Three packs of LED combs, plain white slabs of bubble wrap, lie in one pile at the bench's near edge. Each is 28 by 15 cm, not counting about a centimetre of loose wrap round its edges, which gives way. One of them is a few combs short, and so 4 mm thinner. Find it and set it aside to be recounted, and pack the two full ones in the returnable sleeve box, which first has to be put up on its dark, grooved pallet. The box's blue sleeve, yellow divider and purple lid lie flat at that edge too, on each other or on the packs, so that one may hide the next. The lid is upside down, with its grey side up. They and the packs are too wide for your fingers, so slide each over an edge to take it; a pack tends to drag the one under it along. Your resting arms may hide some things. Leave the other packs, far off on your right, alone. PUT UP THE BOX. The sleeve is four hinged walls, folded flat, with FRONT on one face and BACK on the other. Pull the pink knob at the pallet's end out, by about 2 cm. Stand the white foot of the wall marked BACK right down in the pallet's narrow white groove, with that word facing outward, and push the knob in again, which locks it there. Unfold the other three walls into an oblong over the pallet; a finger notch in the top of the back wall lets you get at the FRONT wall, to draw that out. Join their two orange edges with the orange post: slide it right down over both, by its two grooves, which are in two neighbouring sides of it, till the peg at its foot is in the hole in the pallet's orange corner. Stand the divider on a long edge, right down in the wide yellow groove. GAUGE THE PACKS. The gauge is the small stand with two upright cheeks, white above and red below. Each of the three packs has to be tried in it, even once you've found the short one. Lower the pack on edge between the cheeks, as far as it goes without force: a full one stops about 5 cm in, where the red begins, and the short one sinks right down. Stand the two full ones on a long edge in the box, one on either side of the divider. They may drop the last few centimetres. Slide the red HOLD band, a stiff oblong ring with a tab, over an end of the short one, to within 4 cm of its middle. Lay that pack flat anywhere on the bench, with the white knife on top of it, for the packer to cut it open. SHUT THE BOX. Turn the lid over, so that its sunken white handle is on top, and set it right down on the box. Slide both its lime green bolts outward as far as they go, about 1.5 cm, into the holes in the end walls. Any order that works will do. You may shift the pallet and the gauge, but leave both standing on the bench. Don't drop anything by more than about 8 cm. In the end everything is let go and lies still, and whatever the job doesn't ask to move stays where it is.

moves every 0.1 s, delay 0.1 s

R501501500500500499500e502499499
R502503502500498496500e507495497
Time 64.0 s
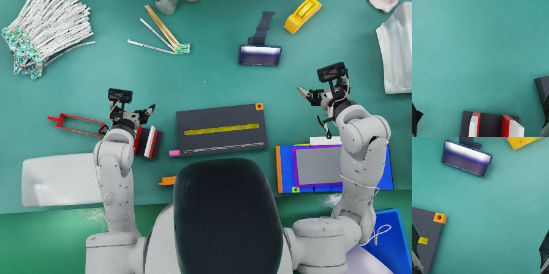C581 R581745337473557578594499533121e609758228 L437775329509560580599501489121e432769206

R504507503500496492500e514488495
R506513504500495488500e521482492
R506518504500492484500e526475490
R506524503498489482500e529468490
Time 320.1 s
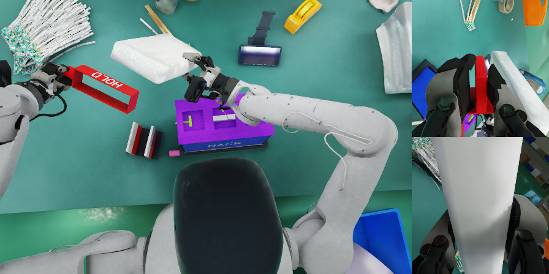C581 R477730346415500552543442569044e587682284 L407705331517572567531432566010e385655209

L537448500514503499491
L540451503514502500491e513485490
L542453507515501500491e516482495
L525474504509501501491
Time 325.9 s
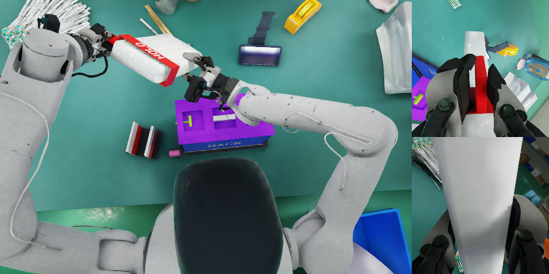C581 R477730346415500552543442569043e587682284 L435706354526579556540438568010e409641240

L509523512
L509523512
L505514507
L505512506
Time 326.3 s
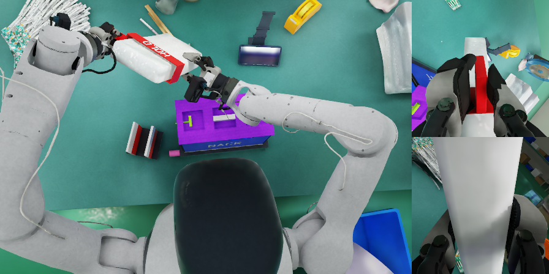C581 R477730346415500552543442569043e587682284 L438714358527579555541439568010e410643245

L505512508
L505514507
L503509504
L503507504500500499491
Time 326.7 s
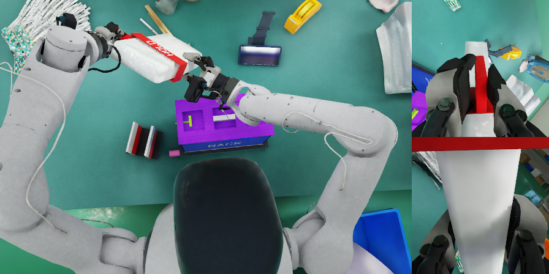C581 R477730346415500552543442569043e587682284 L439718360527579555541439568010e411645248

L503507505
L503507505
L503507504
L503507504
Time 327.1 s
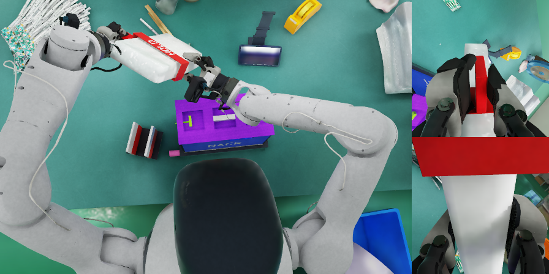C581 R477730346415500552543442569043e587682284 L440720362528579555540438568010e411646250

L503507504
L502505504
L501503502
hold
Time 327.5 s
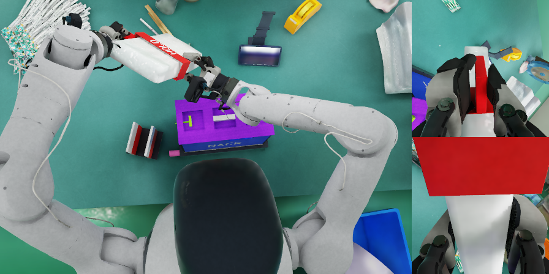C581 R477730346415500552543442569043e587682284 L441722363528579555540438568010e411647252

hold
hold
L500501501500501500527
L499501501500501500527
L499500501500500500521
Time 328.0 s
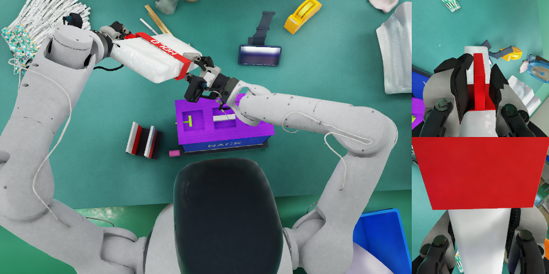C581 R477730346415500552543442569043e587682284 L441722363528579555541438567032e411647252

hold
L487501510
L475503519
L473505519
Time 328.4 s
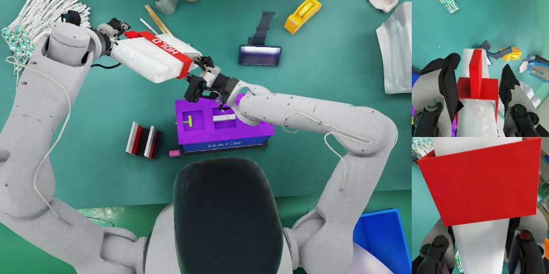C581 R477730346415500552543442569043e587682284 L438722365529578555541438567036e411648254

L472502515499499500506
L470497514499500500506
L468491511500499500514
L470489507500499500511
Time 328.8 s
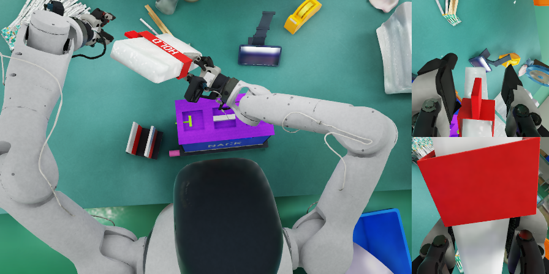C581 R477730346415500552543442569043e588682284 L426721371529579555541438567045e410653258

R515502502 L475489504500499500516
R530505503500500498490 L479492504500499501511
R541507507500502497490 L482493503500500501506
R529503506 L487496502
